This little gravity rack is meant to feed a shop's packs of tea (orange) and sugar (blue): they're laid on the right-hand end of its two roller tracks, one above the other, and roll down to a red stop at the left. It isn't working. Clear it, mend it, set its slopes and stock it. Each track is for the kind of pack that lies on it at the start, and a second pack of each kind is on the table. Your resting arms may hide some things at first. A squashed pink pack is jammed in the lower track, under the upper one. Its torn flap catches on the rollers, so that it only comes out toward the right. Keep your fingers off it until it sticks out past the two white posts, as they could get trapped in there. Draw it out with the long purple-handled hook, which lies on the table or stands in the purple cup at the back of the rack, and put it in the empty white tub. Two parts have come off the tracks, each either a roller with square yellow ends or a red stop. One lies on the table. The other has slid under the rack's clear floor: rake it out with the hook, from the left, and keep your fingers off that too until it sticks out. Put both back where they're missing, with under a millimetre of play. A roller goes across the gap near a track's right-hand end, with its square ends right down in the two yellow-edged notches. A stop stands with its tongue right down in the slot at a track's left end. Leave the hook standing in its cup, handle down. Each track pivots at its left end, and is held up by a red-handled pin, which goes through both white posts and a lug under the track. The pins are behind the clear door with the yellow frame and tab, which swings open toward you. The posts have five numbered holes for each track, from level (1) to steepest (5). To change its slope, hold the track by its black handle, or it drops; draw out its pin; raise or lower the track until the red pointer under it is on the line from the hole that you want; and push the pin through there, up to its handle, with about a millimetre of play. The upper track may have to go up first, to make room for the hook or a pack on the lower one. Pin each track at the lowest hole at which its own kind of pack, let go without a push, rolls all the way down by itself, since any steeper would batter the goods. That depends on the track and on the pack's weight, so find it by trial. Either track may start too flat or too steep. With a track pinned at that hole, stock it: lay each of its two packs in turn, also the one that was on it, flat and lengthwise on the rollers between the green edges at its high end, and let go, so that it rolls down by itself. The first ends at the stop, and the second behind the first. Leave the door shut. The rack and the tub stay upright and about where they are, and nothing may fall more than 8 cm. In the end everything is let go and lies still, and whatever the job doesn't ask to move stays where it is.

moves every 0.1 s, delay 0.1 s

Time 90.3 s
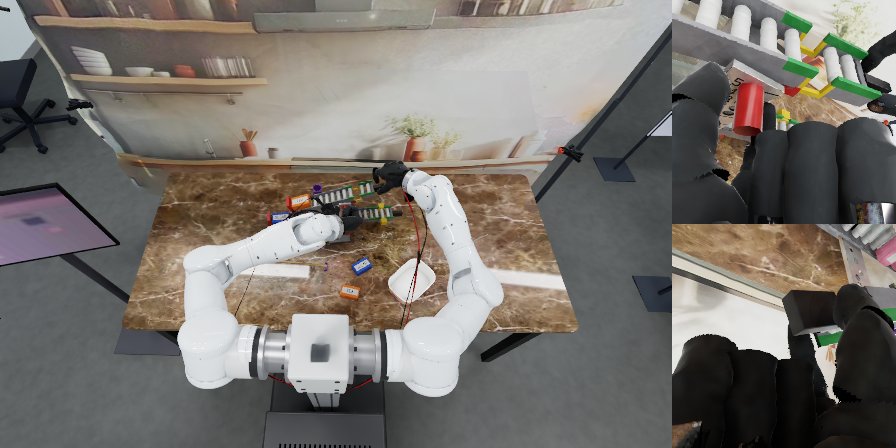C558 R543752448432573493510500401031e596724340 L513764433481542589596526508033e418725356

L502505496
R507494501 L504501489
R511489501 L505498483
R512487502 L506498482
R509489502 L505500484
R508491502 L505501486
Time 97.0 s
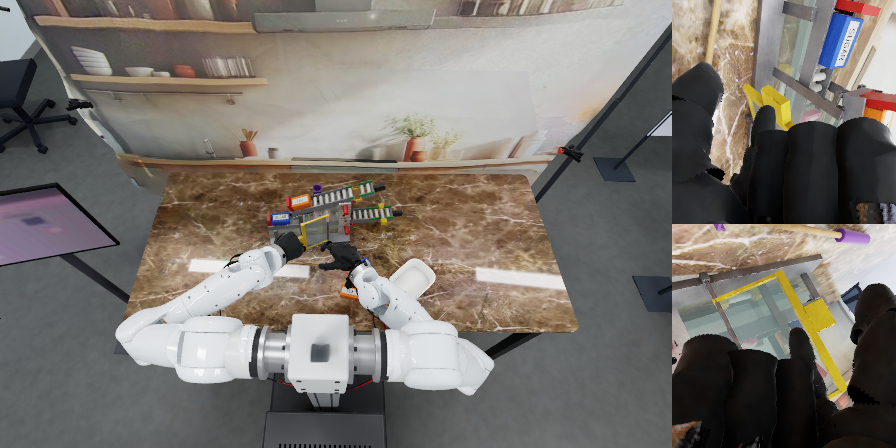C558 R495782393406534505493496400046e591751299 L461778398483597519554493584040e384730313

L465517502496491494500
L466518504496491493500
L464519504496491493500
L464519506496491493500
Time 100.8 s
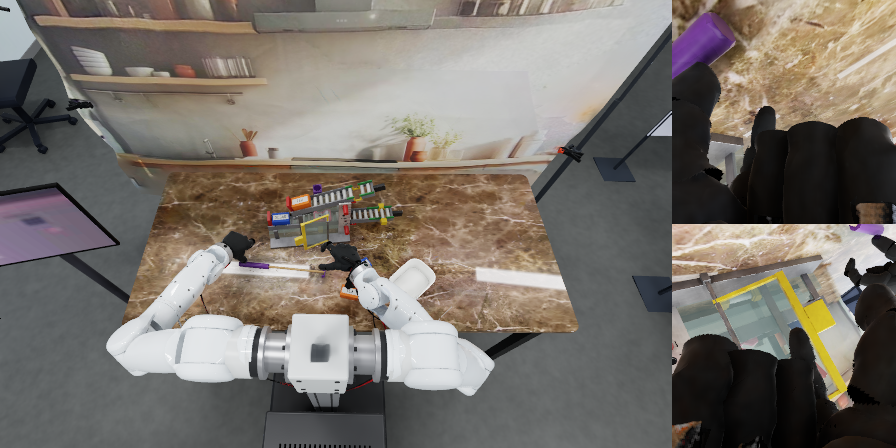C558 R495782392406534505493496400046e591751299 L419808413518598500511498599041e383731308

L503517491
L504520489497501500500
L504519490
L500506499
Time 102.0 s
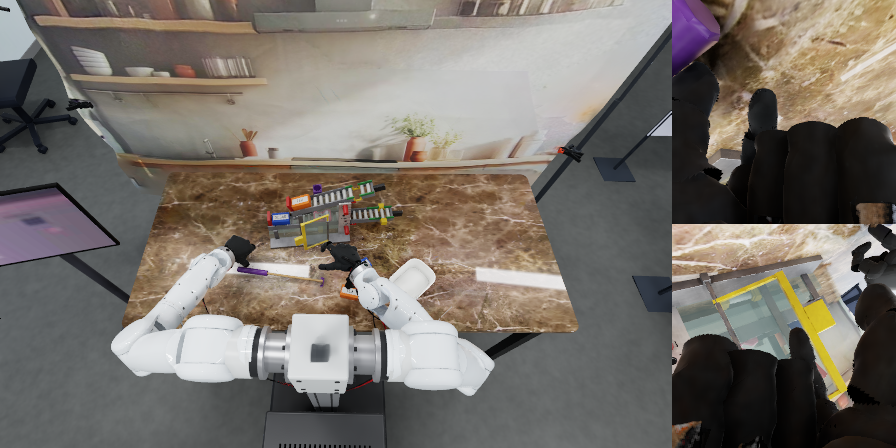C558 R495782392406534505493496400046e591751299 L420813411518598498512500599017e384733309

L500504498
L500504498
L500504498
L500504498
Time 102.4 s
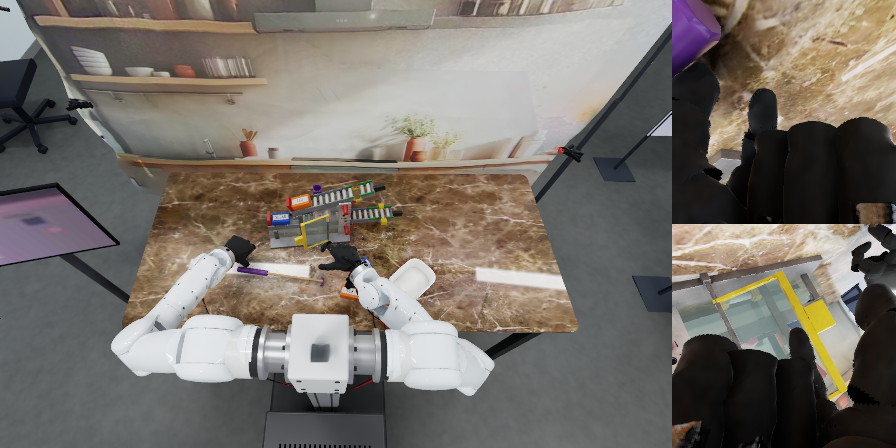C558 R495782392406534505493496400046e591751299 L421813410518598498512500599017e383732308

L500504498
L500504498
L500504498
L500504498
L500504498
L500504498
L500504498
L500504498
L500504498
L500489499500499501509
L499475499
L496471491501502500524
L492478481501503500519
L492491478499502501523
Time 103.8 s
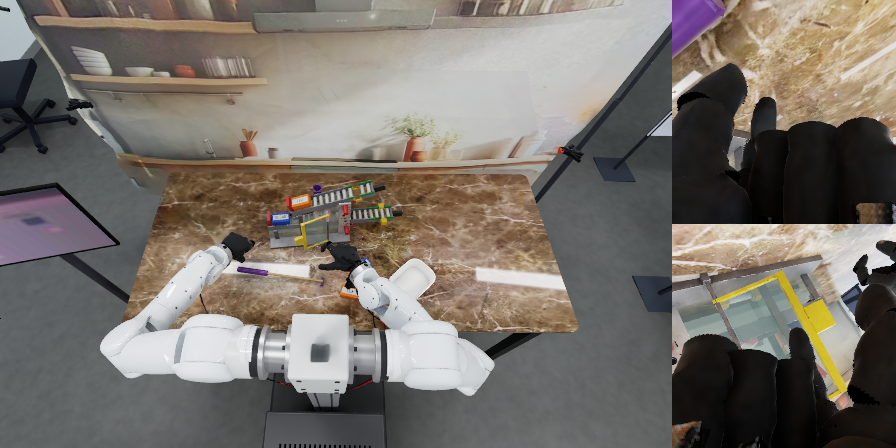C558 R495782392406534505493496400046e591751299 L419804407518598498513499599025e379726306

L495498483499501501517
L497500488500501500508
L497500490
L497500492
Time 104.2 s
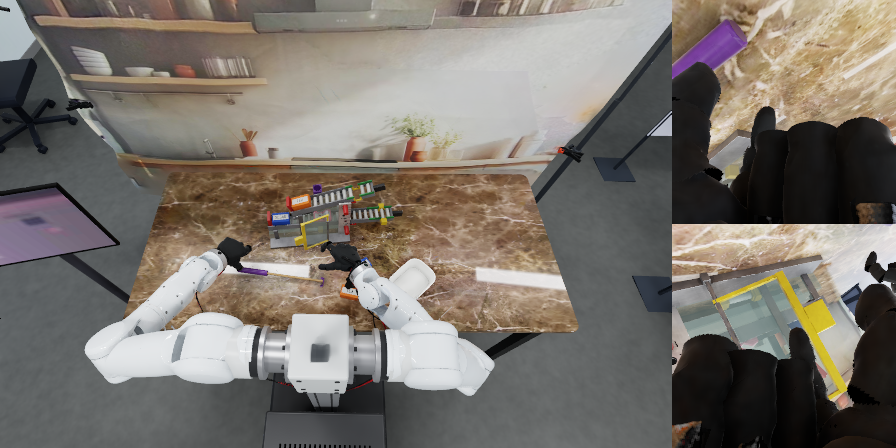C558 R495782392406534505493496400046e591751299 L417803402518598498514500599041e376721303

L497500492500501500500
L497499492
L497500492
L498500495
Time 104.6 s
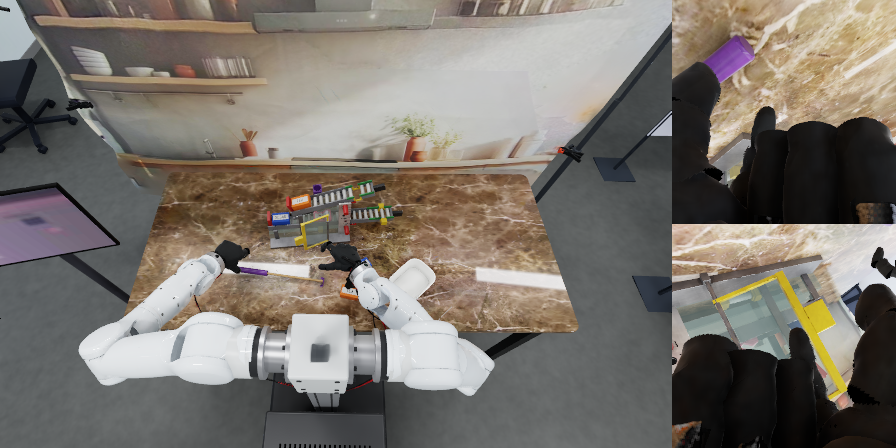C558 R495782392406534505493496400046e591751299 L416803399518598498515500599041e375718302

L499500498
hold
hold
L501507500
L502515499
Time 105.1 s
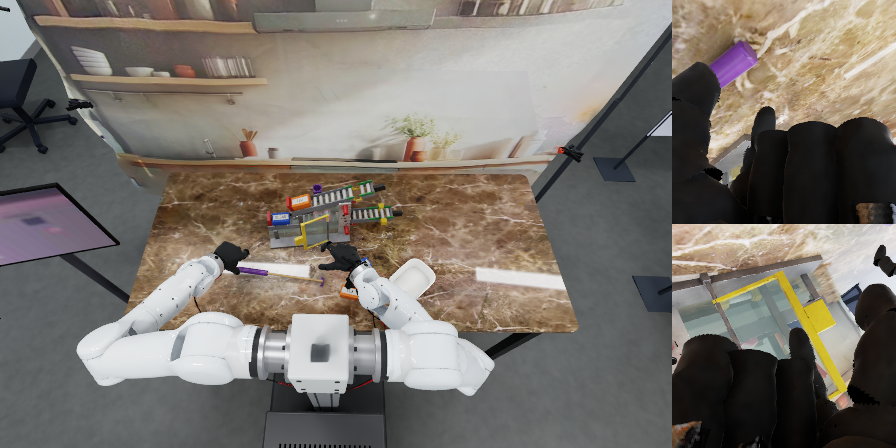C558 R495782392406534505493496400046e591751299 L416804399518598498515500599041e375718301

L503518498
L502515499
L502512500
L501507500
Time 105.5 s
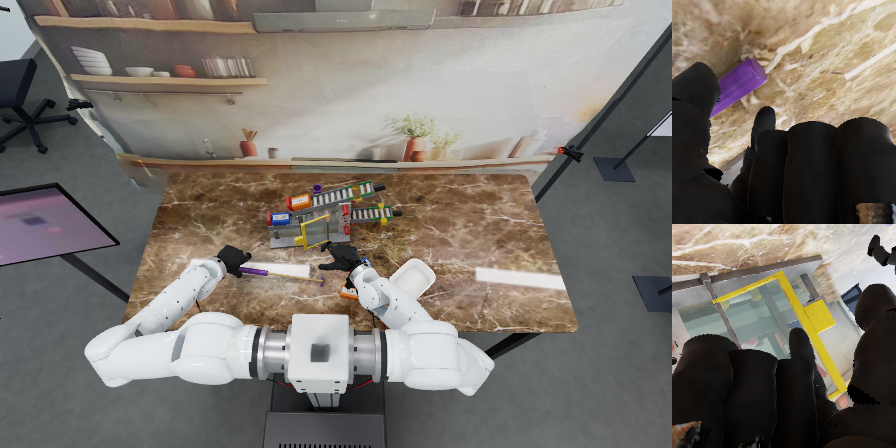C558 R495782392406534505493496400046e591751299 L417810398518598498515500599041e377722301

L501506499
L501507500
L501508499
L501508500
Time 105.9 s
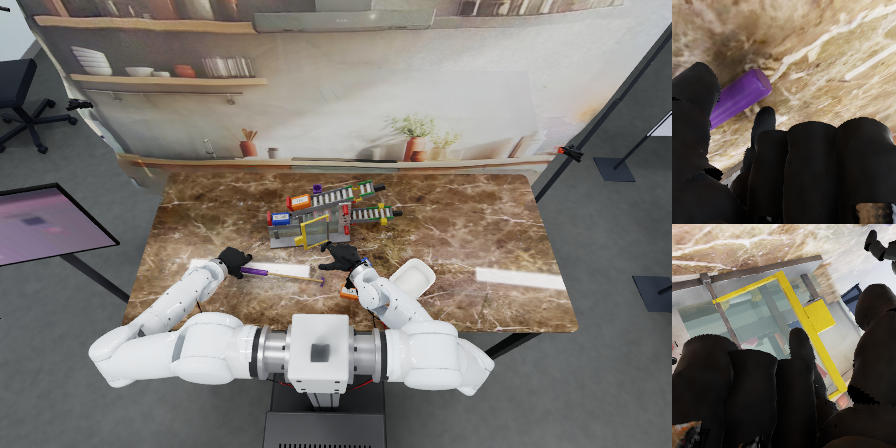C558 R495782392406534505493496400047e591751299 L417812398518598498515500599041e378724302

L501508500
L501505499
L502505498499500500460
L502505497499500500460
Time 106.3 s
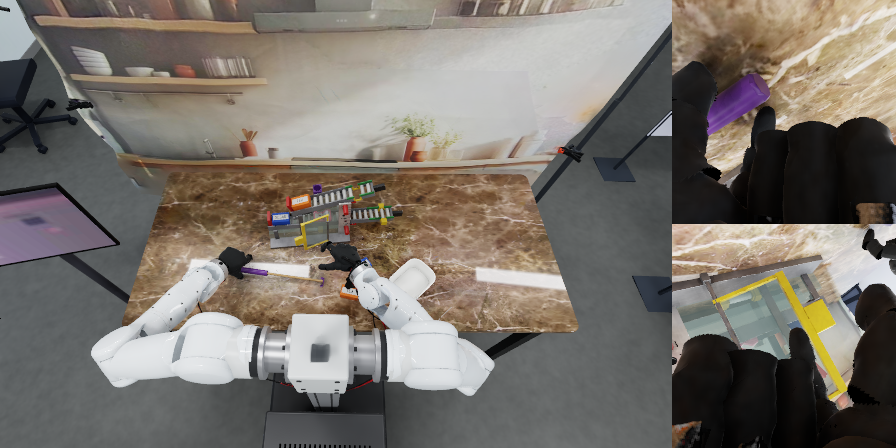C558 R495782392406534505493496400047e591751299 L417813398518598498515499599029e378725302

L501503497499500500474
L501503497499500501481
L501503498499500501481
L500503498499500500481
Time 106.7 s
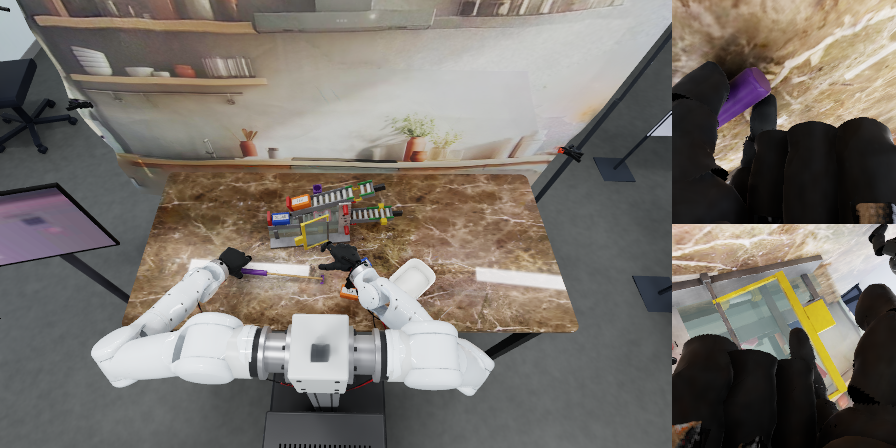C558 R495782392406534505493496400047e591751299 L417813398517598498515499599023e378725302

L500503497
L501503497
L501503498
L500503498
L500503497
L501503497
L501503498
L500503497
L500503497
L501503498
L501503498
L500503497
L500503497
L501488498
L501473497
L489469505499500498490
